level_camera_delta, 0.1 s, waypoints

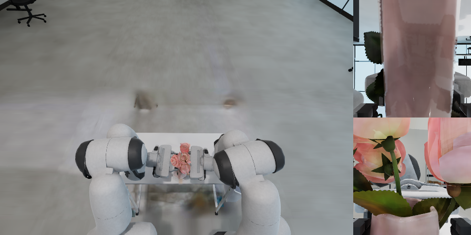R 63 954 463, -100 -1 9, 9 -1 100, 77. L 17 957 461, 100 0 -7, 7 1 100, 78. Camera 1134, 2 77 64, 100 -2 0

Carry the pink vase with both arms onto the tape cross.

R526493492498499499501 L479490501500502500500
